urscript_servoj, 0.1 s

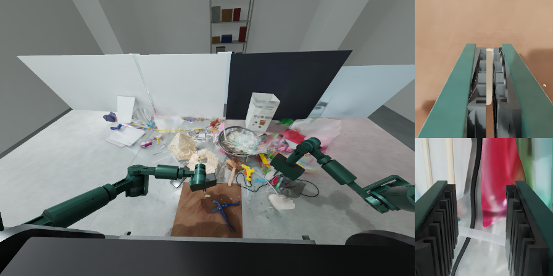R joints -85 51 83 -100 41 98 76, 404 -428 83, 0 1 -100, -75 -66 -1, 20. L joints 38 96 -2 -66 -53 79 -105, 321 58 52, 0 0 -100, 26 -97 0, 4. Torso joints 14. Base. Camera 59 0 844, 67 5 -74, 2 -100 -4
servoj([-1.4775, 0.8859, 1.4410, -1.7443, 0.7237, 1.7018, 1.3345]) # right
rq_move(190) # right
servoj([0.6605, 1.6823, -0.0325, -1.1456, -0.9260, 1.3825, -1.8314]) # left
rq_move(242) # left
set_torso([0.014])
set_base([0.000, 0.000, 0.0000])

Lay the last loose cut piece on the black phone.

servoj([-1.5936, 0.8082, 1.5091, -1.9603, 0.8068, 1.7652, 1.4363]) # right
rq_move(156) # right
servoj([0.7005, 1.5571, -0.0621, -1.3614, -0.8705, 1.4494, -1.9409]) # left
rq_move(255) # left
set_base([0.000, 0.000, -0.0006])
